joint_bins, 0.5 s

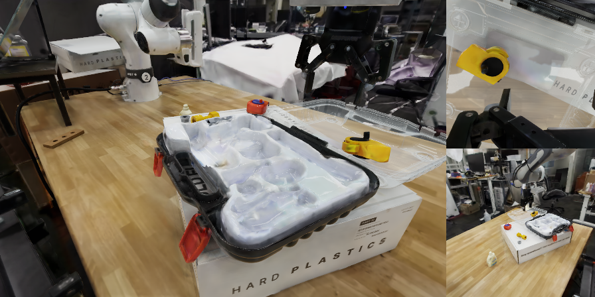R joints -23 34 1 -91 2 126 -20, 643 -259 201, 1 2 -100, 7 100 2, 84. Camera 196 -368 330, 67 55 -50, 64 -77 0

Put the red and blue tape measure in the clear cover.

141 128 133 130 125 125 138 237
